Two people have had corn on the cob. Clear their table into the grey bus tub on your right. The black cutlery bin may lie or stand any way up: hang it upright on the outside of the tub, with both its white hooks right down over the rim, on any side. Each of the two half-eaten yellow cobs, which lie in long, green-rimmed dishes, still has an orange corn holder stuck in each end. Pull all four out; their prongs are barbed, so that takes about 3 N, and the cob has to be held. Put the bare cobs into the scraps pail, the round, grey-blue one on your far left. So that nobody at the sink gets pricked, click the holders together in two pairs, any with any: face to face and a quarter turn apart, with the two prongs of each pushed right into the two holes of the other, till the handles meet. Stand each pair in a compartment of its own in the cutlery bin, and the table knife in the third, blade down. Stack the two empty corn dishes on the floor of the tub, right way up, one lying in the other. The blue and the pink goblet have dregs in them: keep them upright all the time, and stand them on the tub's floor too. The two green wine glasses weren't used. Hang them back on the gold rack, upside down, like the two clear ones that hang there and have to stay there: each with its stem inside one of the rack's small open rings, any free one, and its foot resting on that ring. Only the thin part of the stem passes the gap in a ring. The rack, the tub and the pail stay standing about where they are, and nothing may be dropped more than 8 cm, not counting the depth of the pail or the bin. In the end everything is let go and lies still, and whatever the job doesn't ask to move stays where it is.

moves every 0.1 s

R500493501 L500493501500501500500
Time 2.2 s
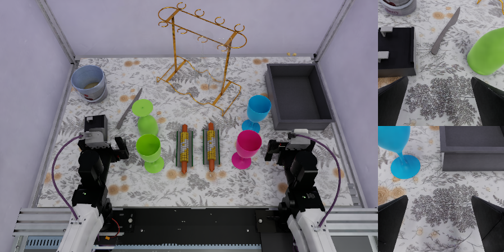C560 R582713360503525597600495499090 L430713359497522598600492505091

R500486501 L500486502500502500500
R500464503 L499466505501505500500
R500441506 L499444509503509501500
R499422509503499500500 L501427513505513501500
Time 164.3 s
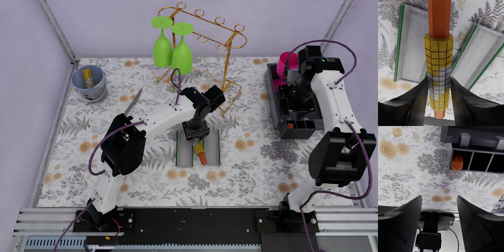C560 R583694371496598520599502513049 L504720365492597522594500533030

R457502497519490508500 L463485503502480500490
R456509496517490509500 L460484503502480500490
R453509495517491510500 L458483503502479501490
R452507497518491511500 L458483503502479501490
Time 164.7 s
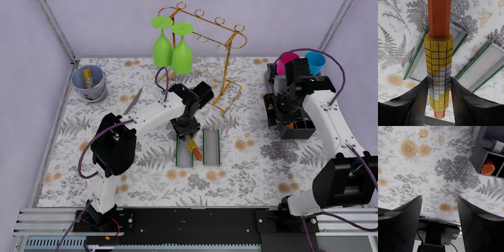C560 R571696366487594532597505526049 L496717366489597521587499550030

R452506498518491511500 L459484502502480501490
R452505498518491511500 L459486500501480502490
R451506497518491511500 L459487500501480502490
R452506497518492511500 L461487500501481502490
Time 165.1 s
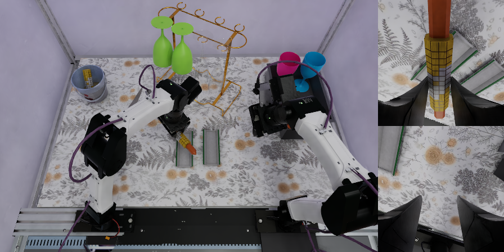C560 R559698362477588541593507537049 L488715368486597519577499563030

R451505497518492512500 L466489498501485502490
R451504498518492512500 L472490497501488502490
R453503499518493511500 L476492496501491502490
R453504498518493511500 L481493495500494502490
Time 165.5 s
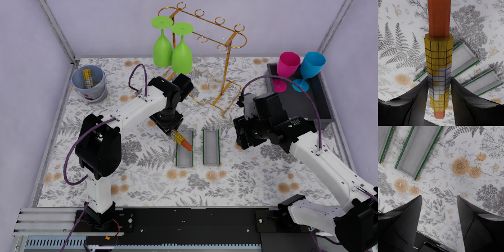C560 R543701355462579549585509552049 L482713369484597517569498573030

R454503499519494511500 L483494495500496502490
R454502499519494511500 L485494495500497502490
R454500500519494512500 L487494495501498502490
R453498500519494512500 L487494495
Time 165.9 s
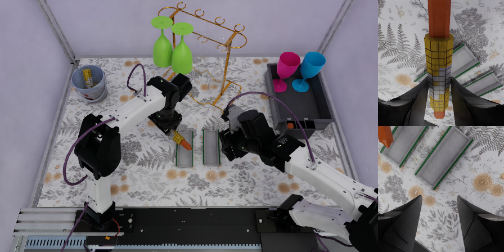C560 R530704350451569553577507563049 L481713369483597517567499574030

R454498500519495513500 L487494495
R453497499519495513500 L489494496
R452496499519495514500 L492496498
R453496499518495514500 L496500499
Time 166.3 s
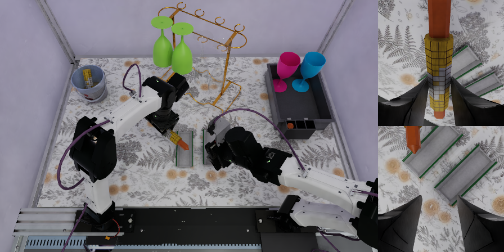C560 R517706345440558555569502573049 L478711368482597518566498575030

R452499504517496513500 L498503499
R451501508516496513500 L500503500
R463497511513498511500
R469496518511500510500
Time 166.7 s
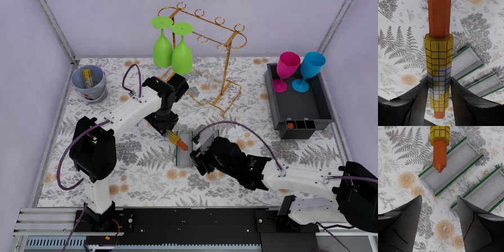C560 R504710344433549556564500577049 L478711367482597518566499575030

R475493522509501509500
R477495522508502508500
R478495522507502507500
R478487522507501508500
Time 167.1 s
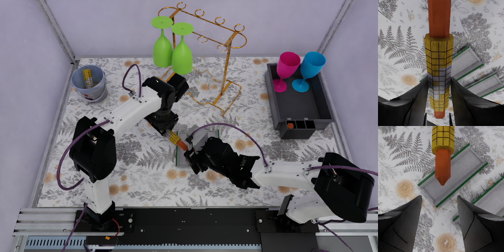C560 R499714347433548556563498577049 L478711367482597518566499575030

R479483522507501509500
R482485520506501508500
R486488518505501507500
R488490515505501506500
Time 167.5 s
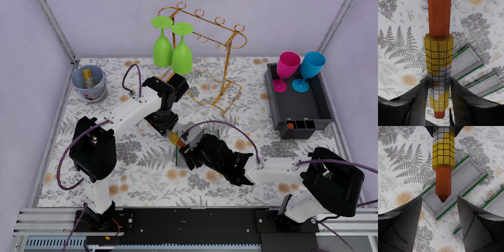C560 R495714350432545558564498577049 L478711367482597518566499575030

R488490515505501506500
R488490515505501506500
R488490515504501506500
R490489513504501506500
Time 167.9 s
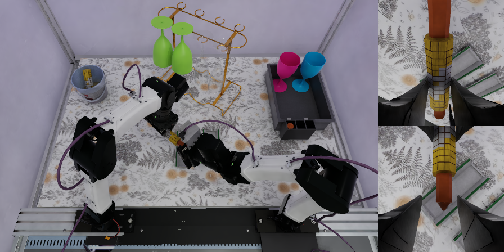C560 R493715352432545558564498577049 L478711367482597517566499575030

R492488512504501506500
R494488510504501506500
R494489510504501506500
R495490510504501506500
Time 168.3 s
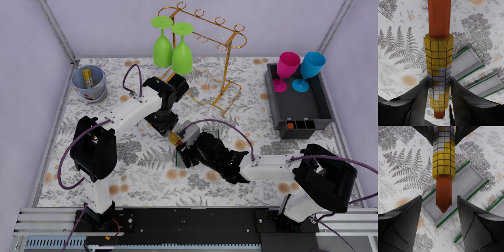C560 R493714352432544558564498577049 L478712367481597517566500575030

R495490510504501506500
R496491508503500505500
R496492505503500504500
R497495501
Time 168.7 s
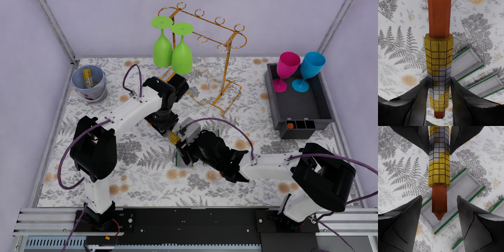C560 R492712355430539560565499576049 L478712367481597517566500575030

R498498500
hold
R501503498
R501504498
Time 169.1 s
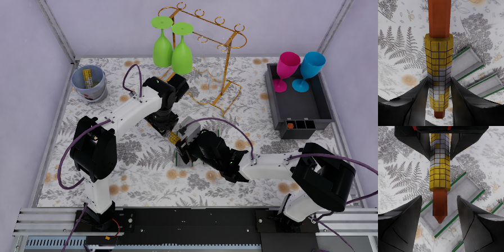C560 R491711355430537561565499576049 L478712367481597517566500575030

R501504498
R501504498
R501504498
R501503498
R501503498
R501503498
R502503498
R502503499
R502503499
R502503499
R502503499
R502502499
R501502499
